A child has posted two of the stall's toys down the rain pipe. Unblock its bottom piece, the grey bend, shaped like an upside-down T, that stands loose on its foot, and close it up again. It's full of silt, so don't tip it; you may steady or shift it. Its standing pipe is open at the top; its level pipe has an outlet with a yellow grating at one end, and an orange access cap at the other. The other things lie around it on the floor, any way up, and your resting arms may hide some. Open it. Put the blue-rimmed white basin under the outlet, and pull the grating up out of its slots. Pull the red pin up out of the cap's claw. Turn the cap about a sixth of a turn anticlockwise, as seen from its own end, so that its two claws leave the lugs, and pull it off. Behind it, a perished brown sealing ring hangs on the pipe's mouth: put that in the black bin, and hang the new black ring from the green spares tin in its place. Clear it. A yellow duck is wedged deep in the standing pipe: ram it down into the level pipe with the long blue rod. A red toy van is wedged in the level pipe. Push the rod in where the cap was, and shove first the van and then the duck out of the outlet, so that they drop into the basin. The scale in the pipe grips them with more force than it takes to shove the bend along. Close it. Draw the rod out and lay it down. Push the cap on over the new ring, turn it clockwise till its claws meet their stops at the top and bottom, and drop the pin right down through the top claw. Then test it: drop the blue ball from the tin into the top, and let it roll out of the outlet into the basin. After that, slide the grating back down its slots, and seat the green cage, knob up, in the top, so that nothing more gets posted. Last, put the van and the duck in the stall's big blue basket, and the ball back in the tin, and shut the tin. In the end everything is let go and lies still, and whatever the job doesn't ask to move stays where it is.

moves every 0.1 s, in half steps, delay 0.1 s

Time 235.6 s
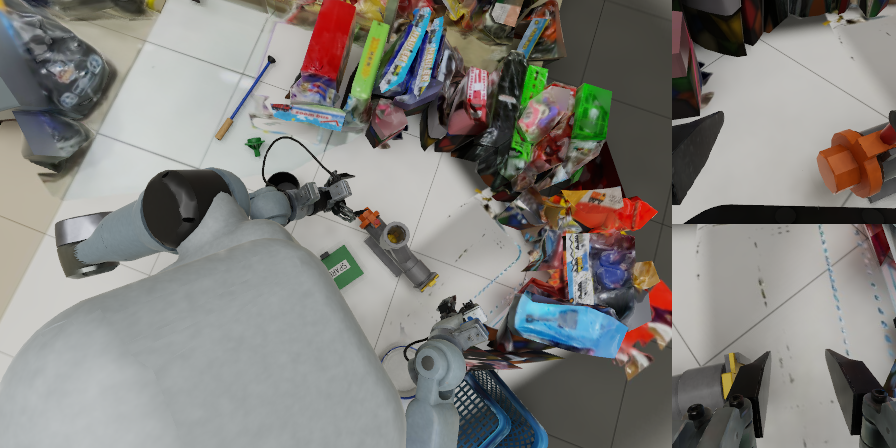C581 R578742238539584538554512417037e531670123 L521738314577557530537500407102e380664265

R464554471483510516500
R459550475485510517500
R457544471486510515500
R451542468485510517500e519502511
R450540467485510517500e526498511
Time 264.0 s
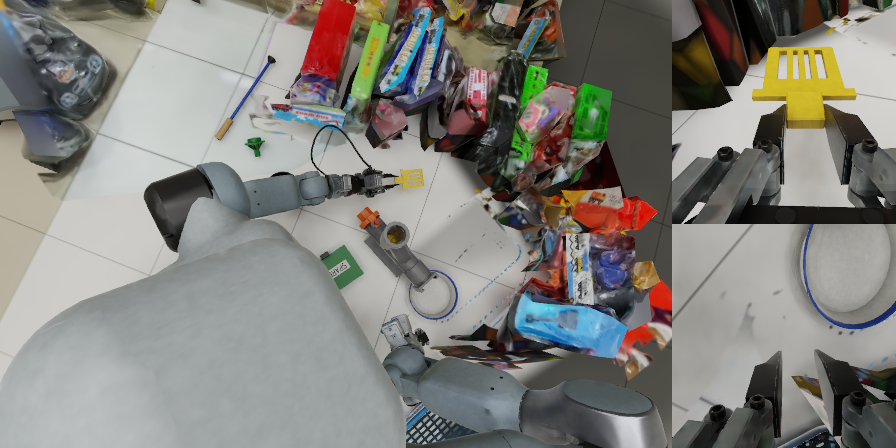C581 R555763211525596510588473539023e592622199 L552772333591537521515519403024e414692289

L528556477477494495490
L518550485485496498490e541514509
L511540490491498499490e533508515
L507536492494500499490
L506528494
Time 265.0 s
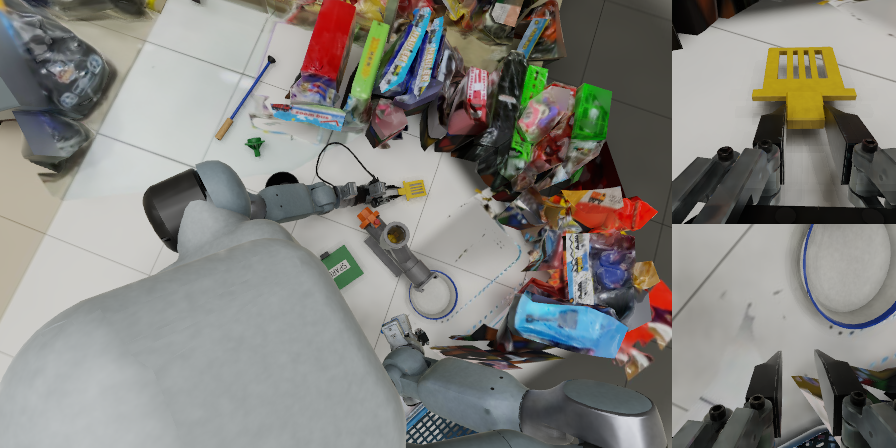C581 R555763211525596510588473539023e592622199 L558791328591537519521499402024e430698290

L501514498
L503512499
L505506496
L505500496
L504498498
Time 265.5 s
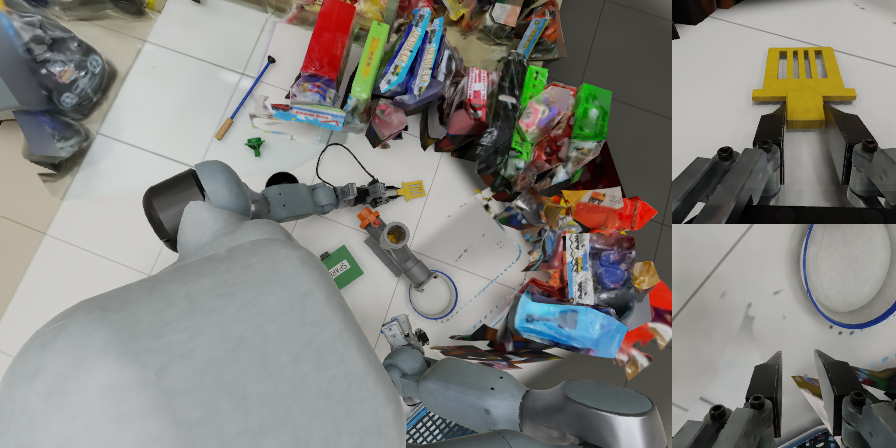C581 R555763211525596510588473539023e592622199 L558793329591537519521500402024e432698291

L505498496
L503498495
L503498495
L505498496
L505498496
L503498495
L502498497
L502498497
L505498496
L505498496
L502498497500500500516
L503498495500500500516
L505498496501502498514
L502498497498502499505
hold
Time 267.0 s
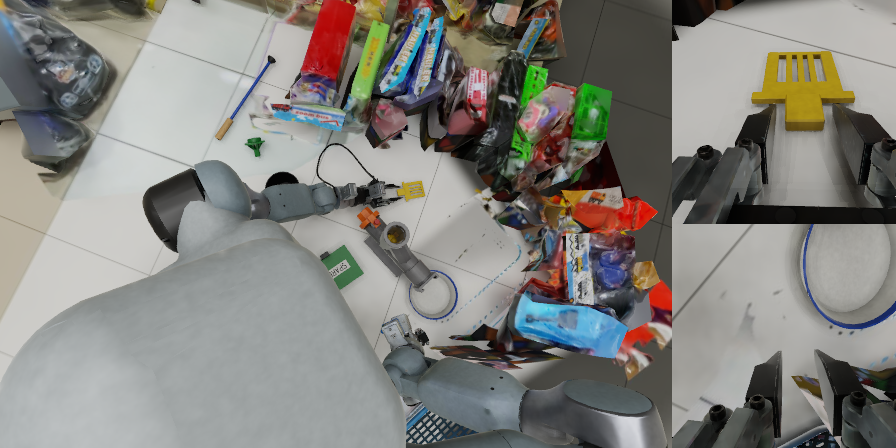C581 R555763211525596510588473539023e592622199 L558793328591537519520500402038e432698291

hold
hold
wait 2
L479490497
L456482492
L439468493502504501500
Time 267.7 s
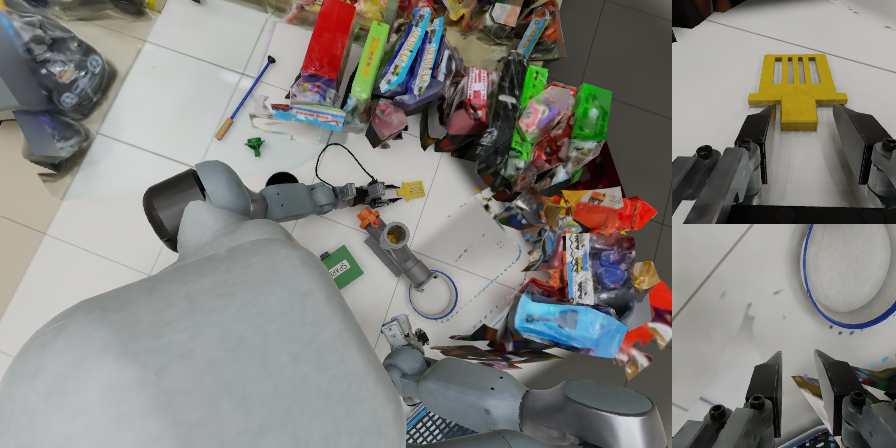C581 R555763211525596510588473539023e592622199 L556792327591537518519499402038e429697292

L438456495500508500500
L450434505499520502500
L464422513498530503500
L471408517501534498500
L472408509502536497500
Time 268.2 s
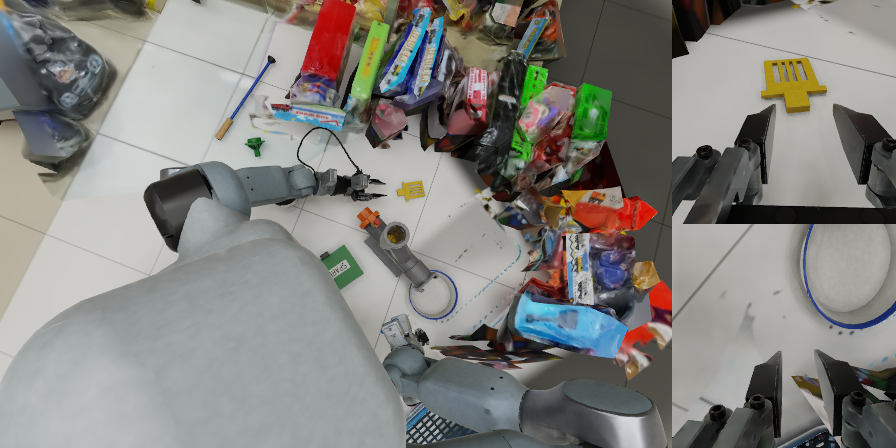C581 R555763211525596510588473539023e592622199 L542778328592539502503498400038e411688300

L469418493502536497500
L475420492503534495500
L473422475503534495500
L470422465502536497500
L469434455503536499500
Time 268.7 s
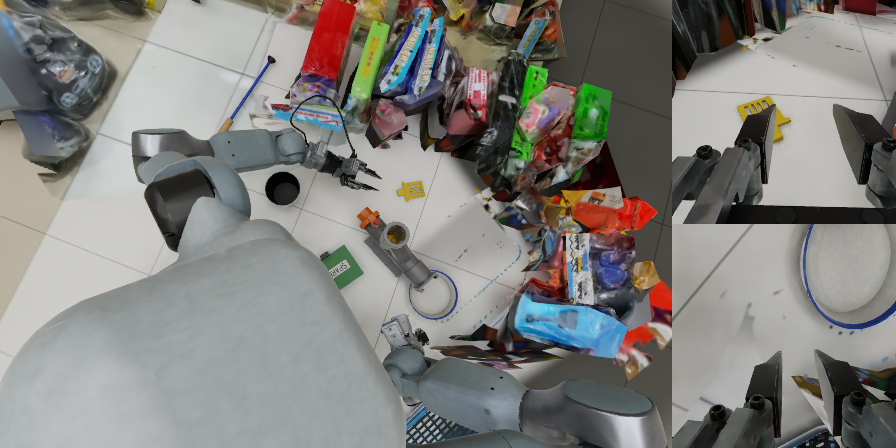C581 R555763211525596510588473539023e592622199 L534758323589537473471499404038e402675315

L468444453504536500500
L472460446502536501500
L478476452502532501500
L487486467500520500500
L491494472500518500500
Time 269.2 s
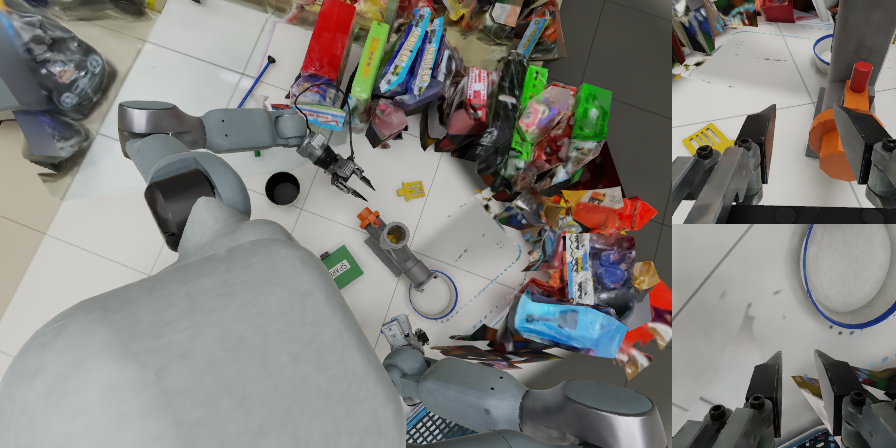C581 R555763211525596510588473539023e592622199 L526748311576539448444500417038e401666324

L493498470500518500500
L496500476501516498500
L495502481500514500500
L497502486500510500500
L497502489500508500500
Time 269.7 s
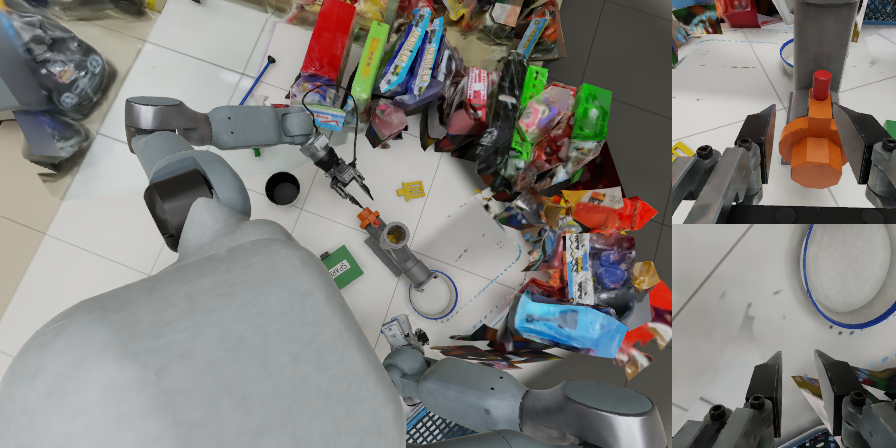C581 R555763211525596510588473539023e592622199 L524747304568539438433500426038e403666326

L497504486500508500500
L498504487500508500500
L498504485498510499500
L500504488498508499500
L502502497
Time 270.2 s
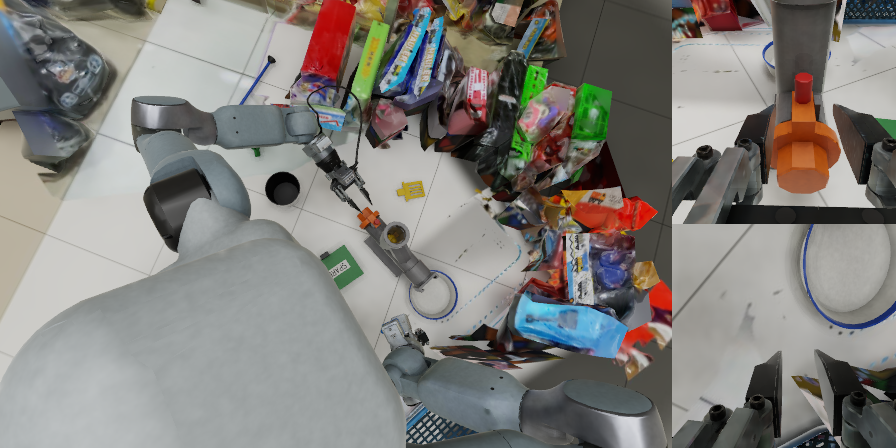C581 R555763211525596510588473539023e592622199 L523747301564538433428499431038e405667327

hold
hold
hold
L500502496501492498494
L499504490501484498494
L503506479501482498495
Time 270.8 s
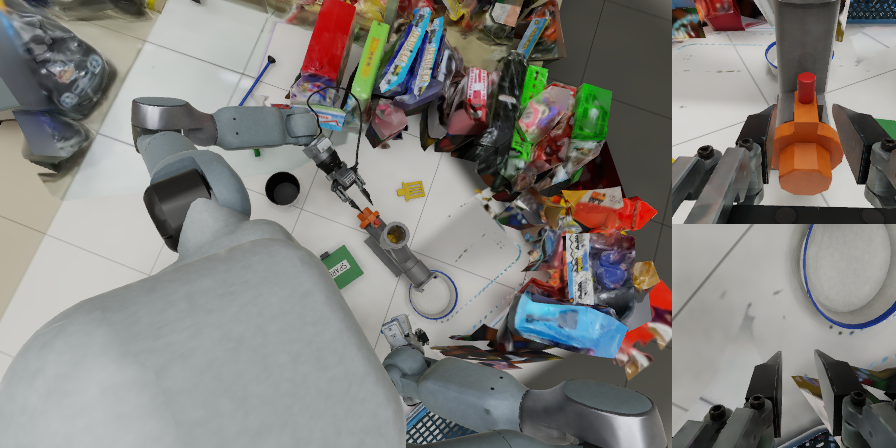C581 R555763211525596510588473539023e592622199 L523748301566538435430500429036e405668326

L513508475501482498500
L521508473498490499500
L521508477
L522506487
L511506493
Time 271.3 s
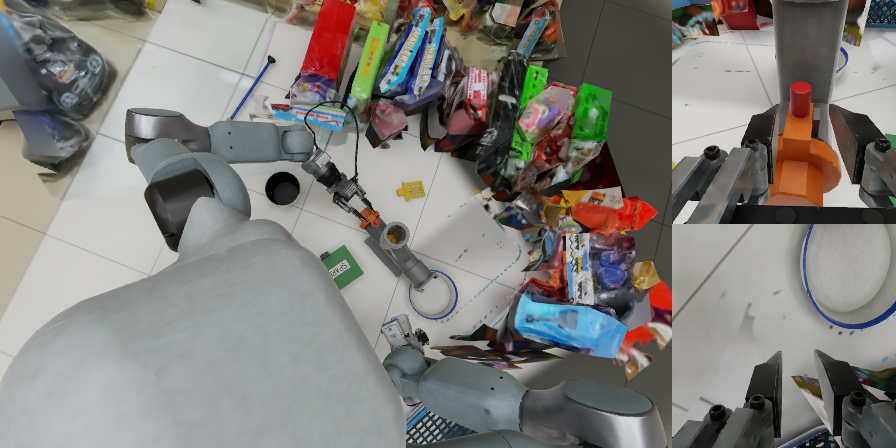C581 R555763211525596510588473539023e592622199 L527750295571538441436500423033e402669322

L509506494
L511508493
L514506492
L511506493
L511508493
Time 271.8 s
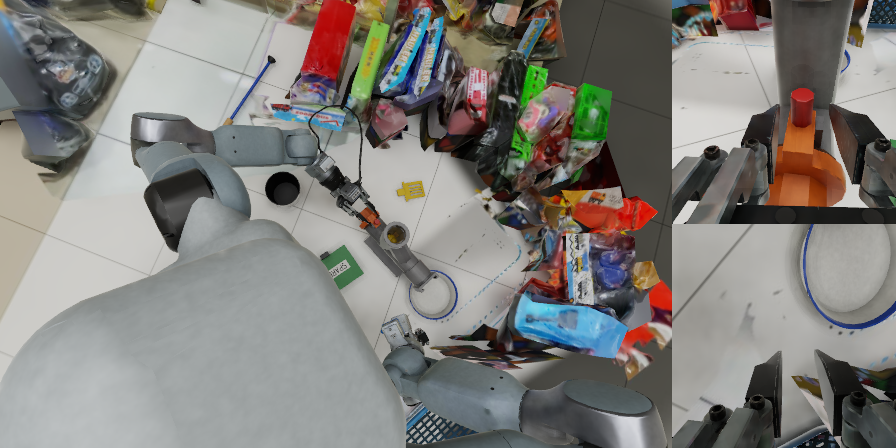C581 R555763211525596510588473539023e592622199 L529751293571538441436500423033e403672321

L510508495
L507504497
hold
hold
hold
L502500501500500500467
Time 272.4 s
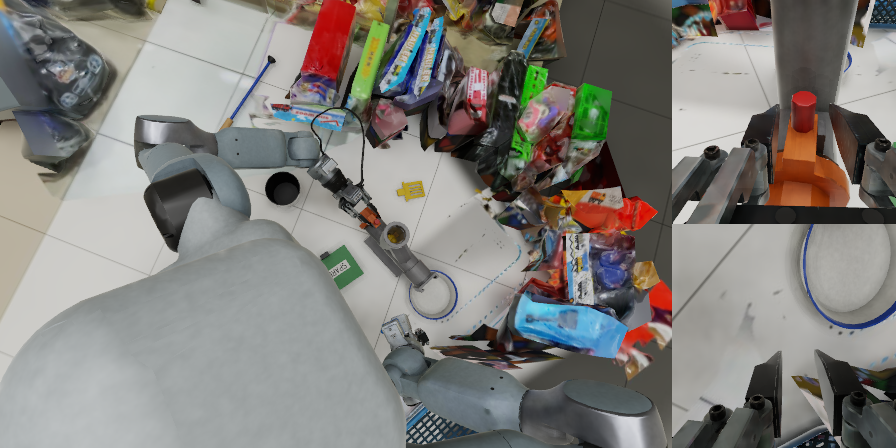C581 R555763211525596510588473539023e592622199 L531752292572538441436500423033e404673320

L502500501500500500467
L500500500500500500478
L500502500500500500486
L500502500500500500486
L500500500500500500486
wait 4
L498480499
L500460500
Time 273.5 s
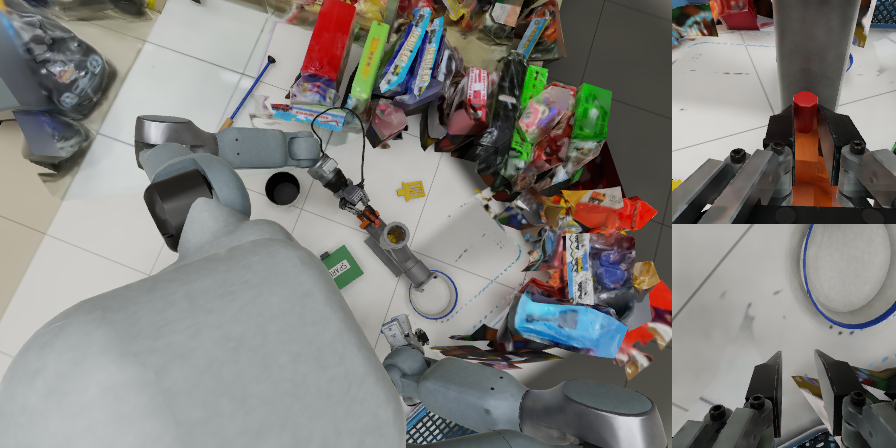C581 R555763211525596510588473539023e592622199 L531752292572538441436500423015e404672321

L485446521508504502490
L468444541513506506490
L461454556516506505490
L460468555516506505490
L458476554515506507490
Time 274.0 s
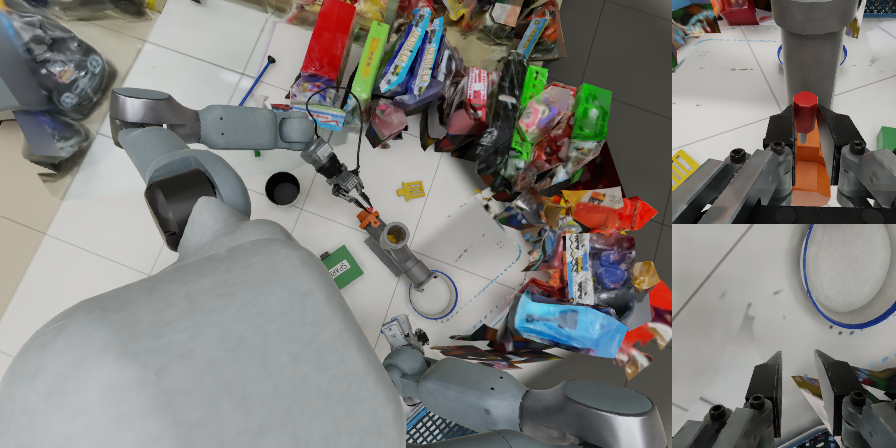C581 R555763211525596510588473539023e592622199 L525742299568545442434503425015e399661327

L475484534510504503490
L475486534510506503490
L463482543513508506490
L458478559517508506490
L475486534510504503490
